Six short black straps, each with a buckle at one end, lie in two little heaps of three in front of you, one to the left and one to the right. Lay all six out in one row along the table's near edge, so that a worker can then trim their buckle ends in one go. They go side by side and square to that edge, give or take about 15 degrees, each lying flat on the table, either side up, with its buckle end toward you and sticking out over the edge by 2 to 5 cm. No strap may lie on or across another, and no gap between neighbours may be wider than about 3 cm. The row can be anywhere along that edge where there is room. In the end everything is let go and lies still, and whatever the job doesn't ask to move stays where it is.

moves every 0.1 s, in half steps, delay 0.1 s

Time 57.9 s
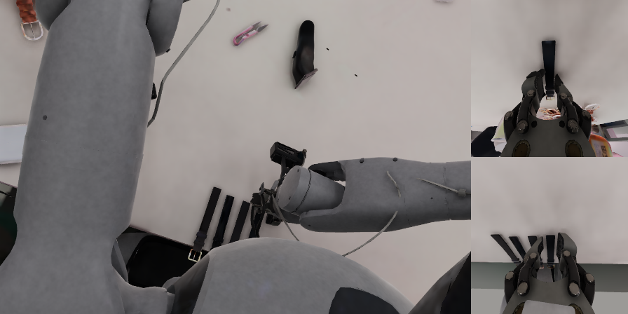C571 R580719270500600500595500468026e635599265 L497721342501600498407501462016e499586306

R499444502e488434495 L501436504
R502428506 L501412504
R500450506 L502438506
R500480506 L499476504
hold
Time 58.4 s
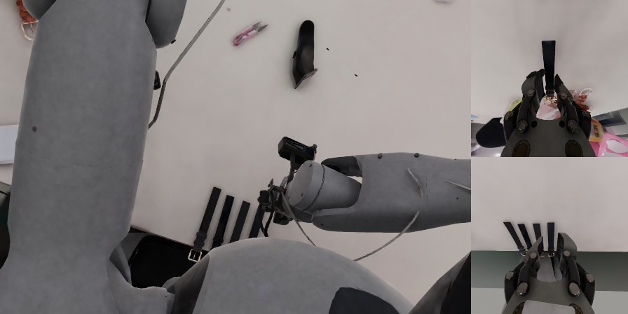C571 R580707270500600500595500468026e634587263 L498707342502600499408501462016e498574303

hold
hold
hold
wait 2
R528496505500496500508 L509500487500488500490
R558492509500494500508 L516498475500476500490
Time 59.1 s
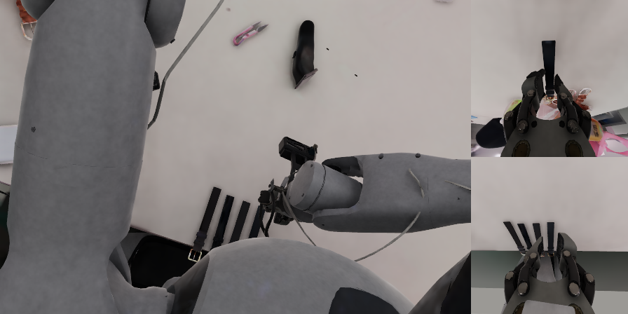C571 R580707270499600500595501469027e635586263 L497707341501600498408500460016e498574303

R548494510502498499506 L513498480499484498490
R548494510e512470484 L513498480499484498490
R559494511500496500500e515466479 L518498473502476499490
R574494515501494498500 L522496467499474498490
R572496514 L522496465499474498490
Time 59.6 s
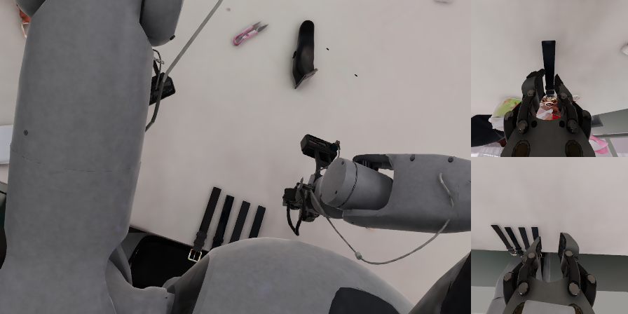C571 R594705272499600500596501473034e640580258 L501707335502600499417501444016e498571302

R576496513500496500500 L522498465500470500490
R565496512 L520498466498474501490
R566498515501498498500 L522498467500474500490e482490496
R570500514502496499500 L523498463500468500490e481490497
R557500512 L522498467499476496490
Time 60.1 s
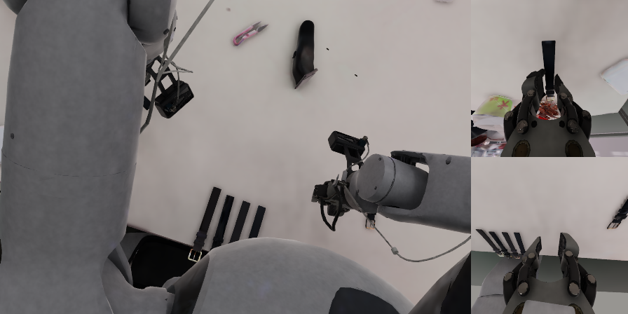C571 R610705274499600500597501477034e647576252 L505706327501600500435501424016e496568300

R559500511501498498500e527498476 L522498467499474498490
R566502513500494500500e529500476 L525498460500466500490
R549502512 L521500470500478500490
R549502512501500498500 L519500470500478500490
R556504510502496499500 L523500463500466500490
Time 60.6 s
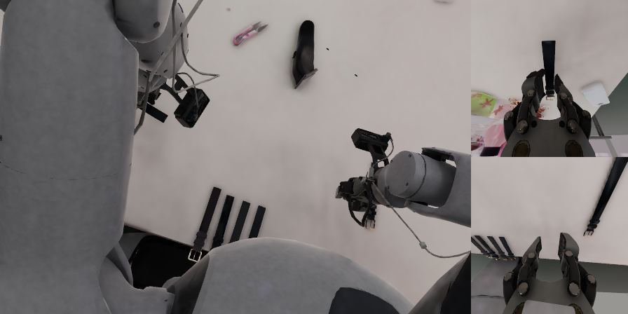C571 R623705277499600500598501481034e652575247 L510706319502600500455501411016e495567300

R569506511500496500500 L528500451498460499490e485500500
R565506512499496498500 L528500451499460498490e482502503
R559506513 L530502451499460498490
R555506510502498499500e521510484 L530502449498462501490
R548506508500498500500e523512484 L528504449498462501490
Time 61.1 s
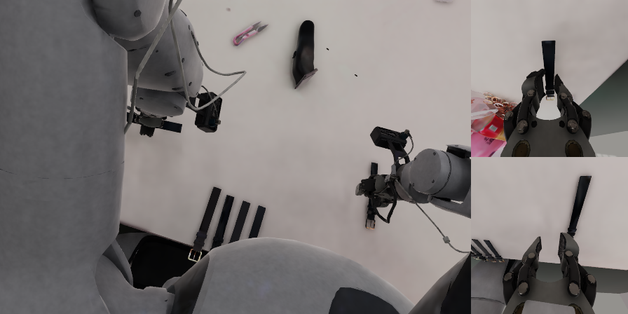C571 R637706279500600500599500485034e654575244 L517706309502600502489502401016e493567300

R543508505500498500500 L528504449498462499490
R537508507 L527504447498460499490e482520511
R535506505 L528506449498460499490e480526511
R530506504500498500500 L529506445498460499490
R526506503 L527506447498460501490
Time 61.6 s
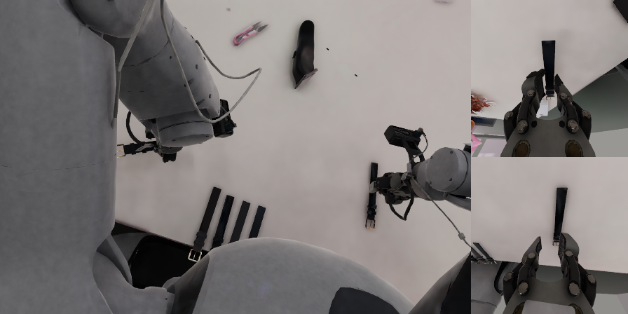C571 R646707281500600501599501487034e657577242 L523707298502600503525502403016e490571302

R521506501 L527506447496462499490
R515504500 L528508449498462499490
R508502500 L526508450498460499491
R504502501 L527508445498460499500
L527508447498460499500
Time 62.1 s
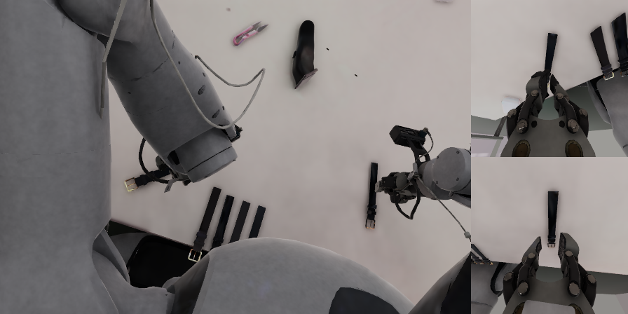C571 R650708281500600501599500487034e658577242 L529708287501600504558503419000e489578304

R500500500 L500500500500500500500
L500500500500500500500
L498500509505490503500
L507502486
L499502496
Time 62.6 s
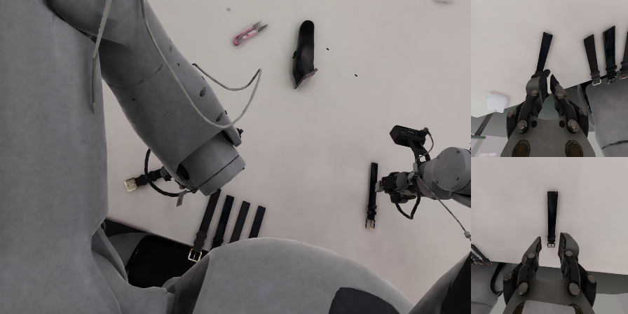C571 R650708281500600501599500487034e658578242 L531708284500600504566503425000e487582306

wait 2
R505524505500502500500 L495506503498510501534
R508548508 L492508508498518501534
R505552505 L489514520500526500526
R501542502 L489522522500530500507
R499528502 L486528524501530502500
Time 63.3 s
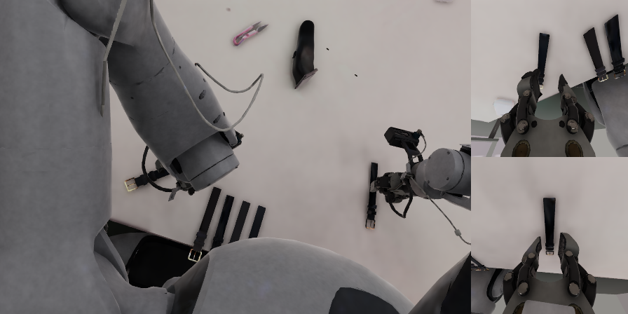C571 R651716282500600500599500486034e658583245 L530711285502600502555500416033e490582306

R499518502 L487530522501530502500
R499510502 L492536515501518502500
R499508502 L493542506
R499504502500502500466 L498532499
R499502504500502500466 L498520499
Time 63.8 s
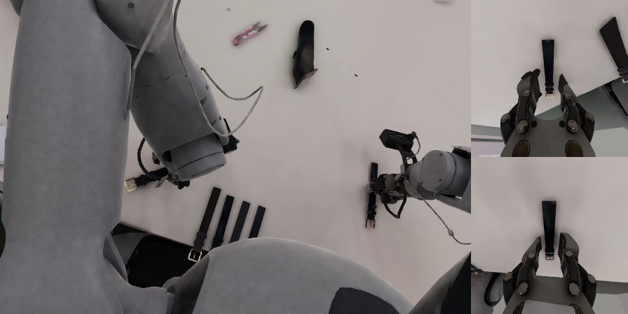C571 R651719282500600500599500486027e658586246 L529719288501600501541501409033e495584306

R499498504500502500479e507504494 L500512500
R499498502500500500484e507502494 L501510502
R499484502502500501484 L500506500500500500467
R500470500502500499484 L501502502500500500467
R502446501 L501500502500500500479
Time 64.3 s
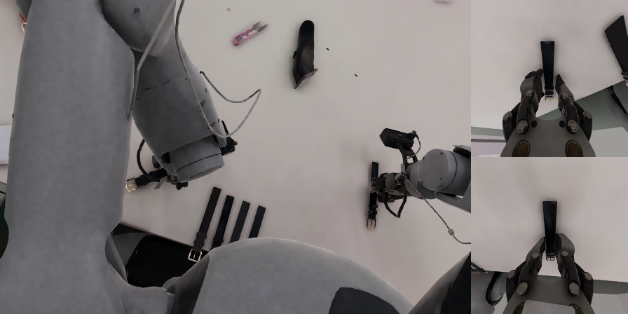C571 R651717282499600500599501486017e659585245 L529721288501600501541500409019e496587307

R502430501 L501500502500500500485
R503436503 L501500502500500500485e514492498
R503466503e508482477 L498484501500500500485e509478495
R502490501e509500487 L498468501
L500460500
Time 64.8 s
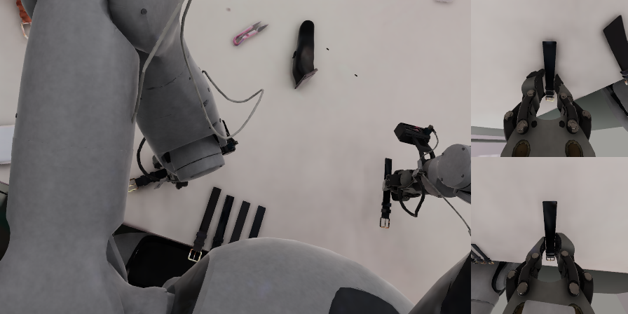C571 R651706282500600501599500486017e659577240 L528719288501600501541500409016e497585306

L502464501
L502468501
L502474501
L502478501
L502482499
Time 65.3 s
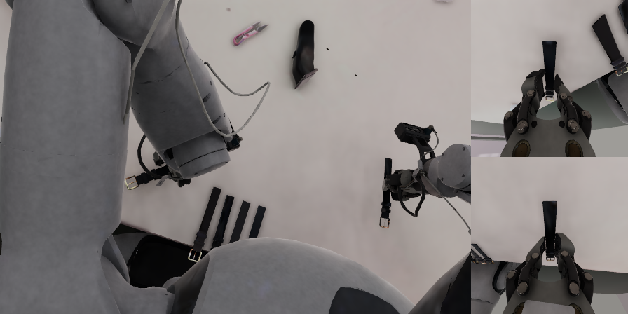C571 R651706282500600501599500486017e660577239 L528712288501600501541501409016e495578304

L502486499
L502486499
L500486500
L500486500
L500490500
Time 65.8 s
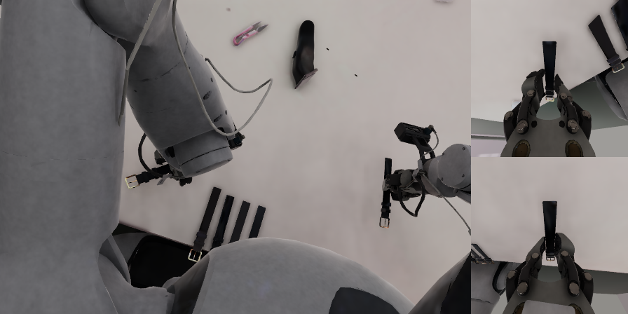C571 R651706283500600501599500486017e660577239 L528709288501600501541501409016e493575303

L502496499
hold
hold
hold
hold
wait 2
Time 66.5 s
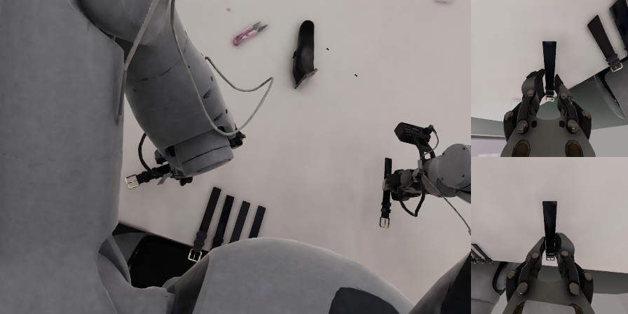C571 R651706283500600501599500486017e660577239 L528708288501600501541500409016e493575303

hold
L507496488500486500490
L514492474500472500490
L520494457500464500490
L523496453498462501490
L523500448498462499490
L524504452498462499490
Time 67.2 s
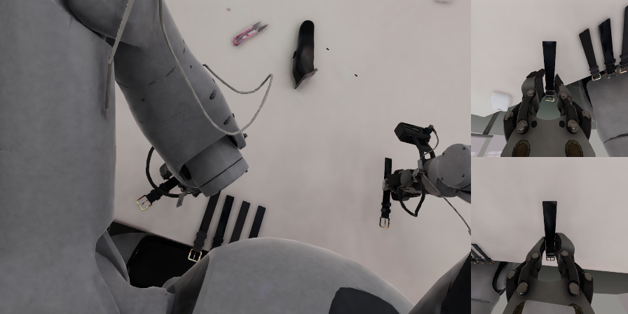C571 R651706283500600501599500486017e660577239 L532706282500600503565502424016e491580305

L522510451496462499490
L523512455498460499490e501554510
L519516456498460499490e508552506
L516518460498462501490
L514520461498464499490
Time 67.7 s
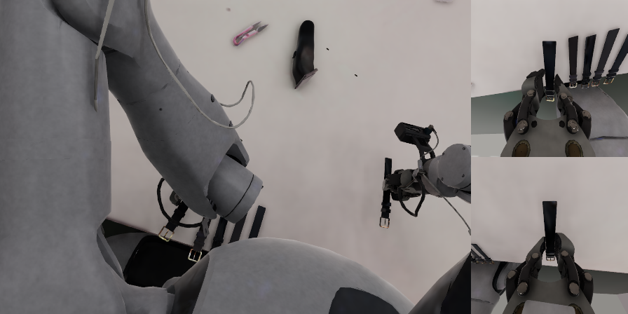C571 R651706283500600501599500486017e660577239 L537709272500600503588502452016e490593307

L515520465498464499490e523536502
L508528477498480501490e544508501
L501534496
L497538503
L496538499e541498497
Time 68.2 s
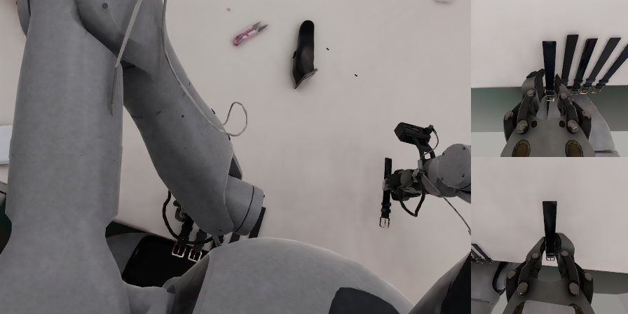C571 R651706283500600501599500486017e660577239 L540715267500600502595501469016e495601308

L495528497e548484495
L493516506
L497510505
L499508502e536478495
L499506498498500501514e534478495
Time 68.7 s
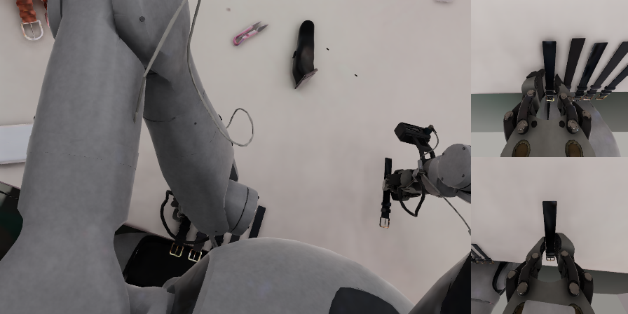C571 R651706283500600501599500486017e660577239 L540720266500600502595500469016e501600307

L495502505501502502510
L499502504500500500508
L499500502
hold
hold
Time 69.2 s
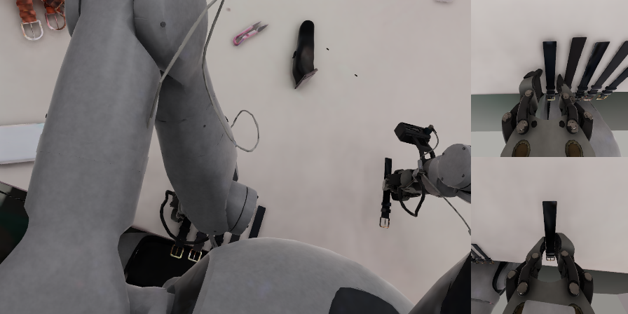C571 R651706283500600501599500486017e660577239 L539721266500600501595501469026e505597306

hold
L500498500
L500484500e527466493
L500468500e528448490
L499444502
L499430502
L502452501
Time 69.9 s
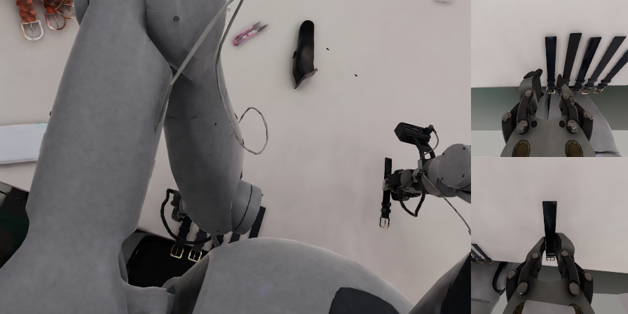C571 R651706283500600501599500486017e660577239 L539715266499600501595501469026e507589305

L502482501
hold
hold
hold
hold
R472496487498502501490 L486492518500500500540
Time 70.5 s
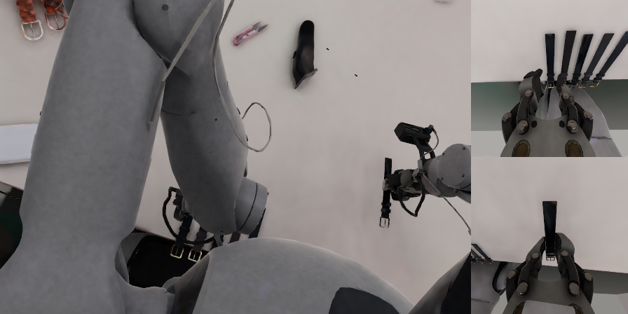C571 R651706283500600501599500486017e660577239 L539709266500600501595501469026e505583305

R446494475498504501490 L472484534500500500540
R447494481 L474488534502498501536
R447496481501502502490 L473486532502498501516
R440496477502504499490e506502492 L470484535500500500506
R425496468501504502490e509506494 L464482545
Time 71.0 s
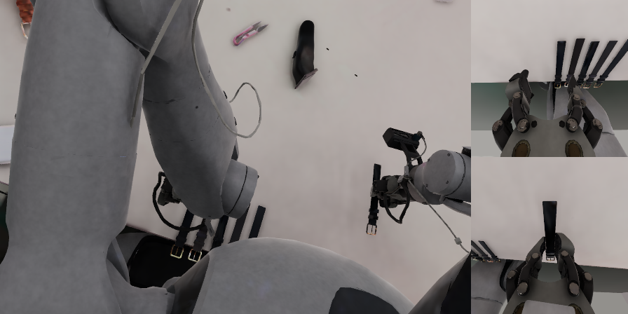C571 R641705278501600500598499482017e659576239 L534706273500600501595501469072e498578304

R446498477 L475488531
R448500477499502502490 L475486531
R441500474500504500490 L470484535
R430500469501504502490 L466482542
R429502467 L468482542
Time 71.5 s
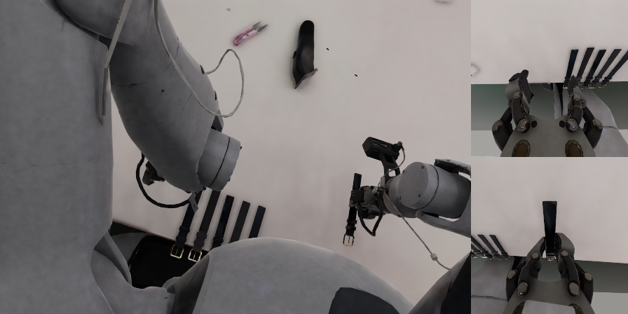C571 R627705272500600501598500478017e660578239 L526702282500600501595501469072e489571302

R427504468499504502490 L468482542
R434504470e498526517 L471486539
R436504470498502501490 L471486539
R432506469500504500490 L469484539
R441506472 L476486533
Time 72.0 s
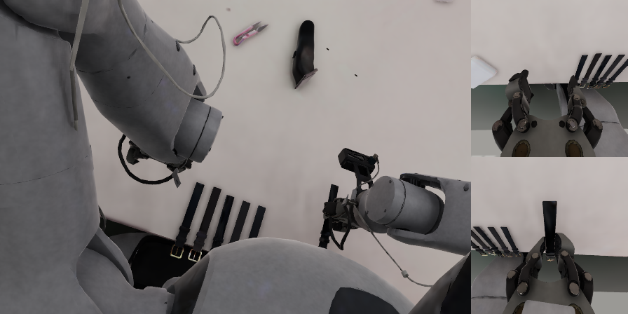C571 R613705266501600501597500474017e660583243 L520698289500600501595501469072e482565298

R440508470499500502490e469510537 L476486533
R436510470499504502490e457508547 L474486534
R455506477 L479490528e477492490
R455506477 L480490526e477494492
R444508476500502500490e455514541 L479488528
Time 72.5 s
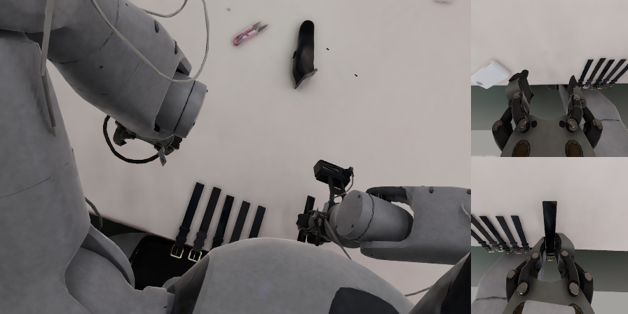C571 R598707259500600501596501471017e653588251 L513695297500600501595501469072e476560294

R435512468498502501490e443516548 L478488533
R442512470500500500490 L479488528
R445512473500500500490 L481490524
R447510473498502501490 L483492523
R467522484e459516525 L488494518
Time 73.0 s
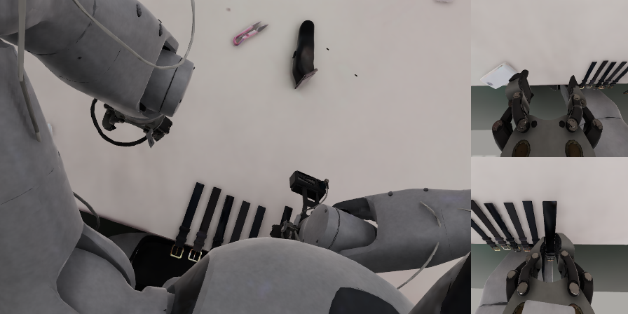C571 R585709253500600501595500468017e643593260 L509692303500600501595501469072e473558292

R488532493e468516519 L489496513
R503538497 L494498508
R501536498 L497500505
R501528496
R501518496
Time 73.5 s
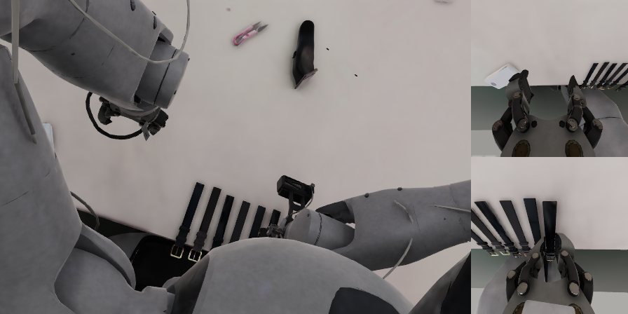C571 R582717252499600501595501467017e638598264 L507691305500600502595501469072e472557291

R501510498
R500508500
R499506498500500500514
R499504498500500500509
R501502498500500500507
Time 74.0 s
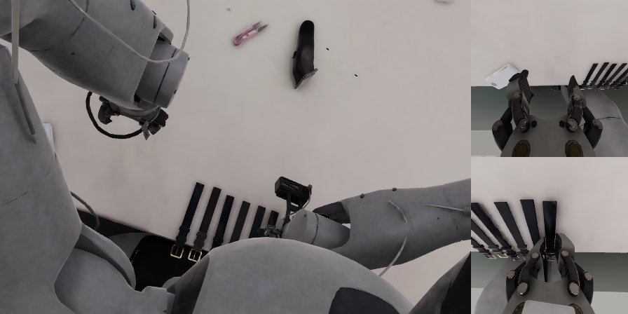C571 R582719252499600500595501467022e637600264 L507691305500600502595501469072e472557291

R502500499
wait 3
R500498500
R500484500
R500468500
R499446502
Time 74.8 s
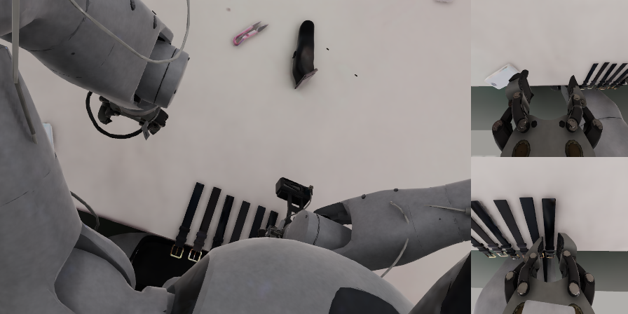C571 R582717252499600500595500467026e637598264 L507691305500600502595501469072e472557291

R499430504
R497450505
R501450510502500501523
R503446510500500500523e499438482
R502442514502500499515e495432481
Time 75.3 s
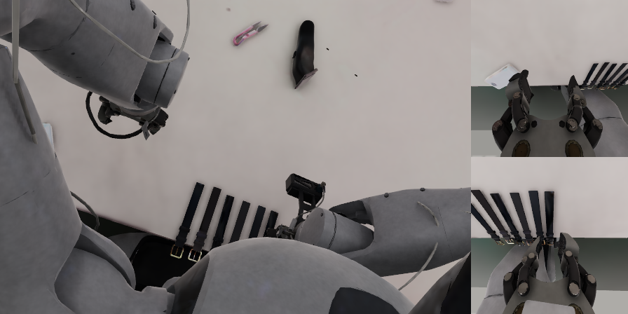C571 R582704252499600500594500467039e640588261 L507691305500600502595501469072e472557291

R502452514
R503462512500498500525
R503472510500500500525
R501476510502500501516e488460487
R500480506e481460491
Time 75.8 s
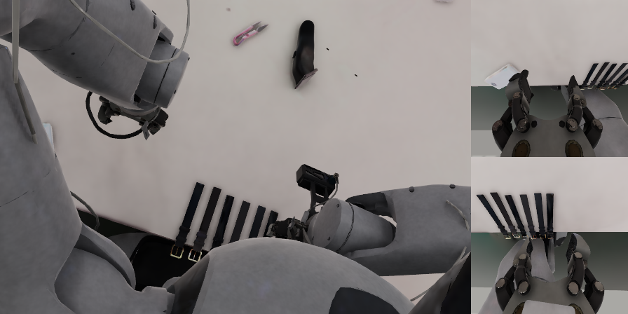C571 R583694255499600500595501467071e641577256 L507691305500600502595501469072e472557291

R506484507
R503488505
R503488503
R501486504e485474492
R499488504e481472493
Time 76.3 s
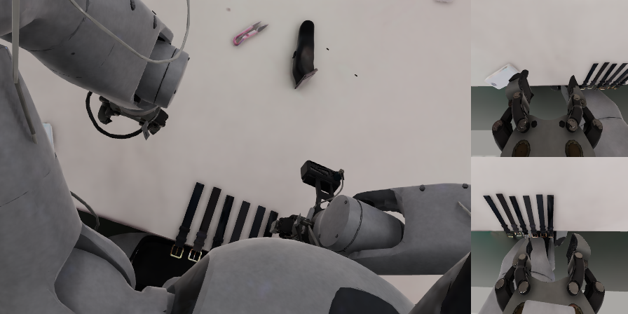C571 R583691256499600501595501468072e639571254 L507691305500600502595501469072e472557291

R503494503
hold
hold
hold
hold
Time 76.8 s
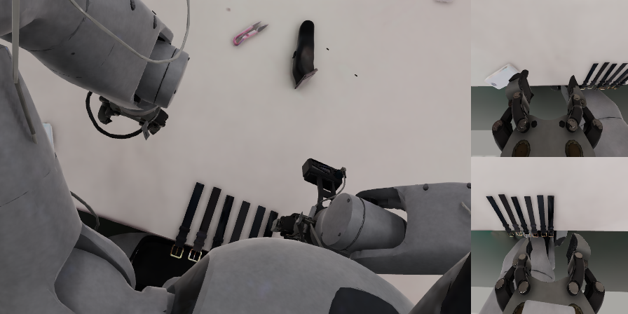C571 R583690257499600501595501468072e637568253 L507691305500600502595501469072e472557291

hold
hold
hold
hold
hold
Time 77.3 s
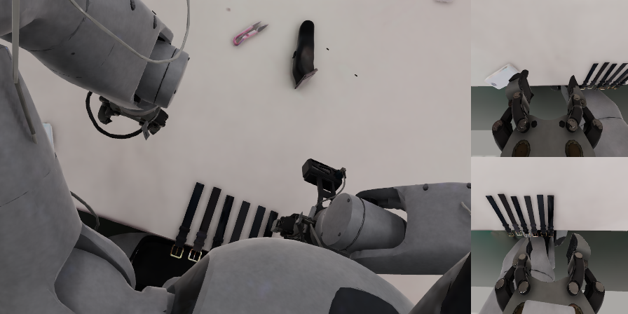C571 R583690256499600501595501468072e637568253 L507691305500600502595501469072e472557291

hold
hold
hold
hold
hold
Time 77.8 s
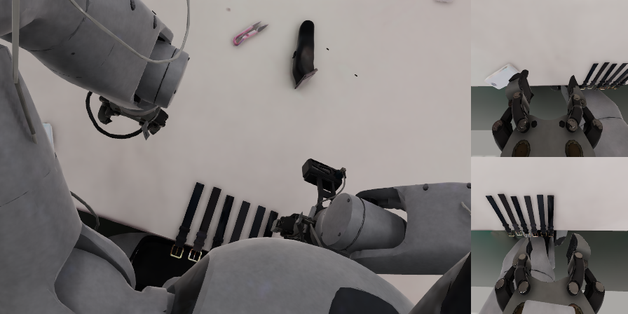C571 R583690256499600501595501468072e637568253 L507691305500600502595501469072e472557291

done
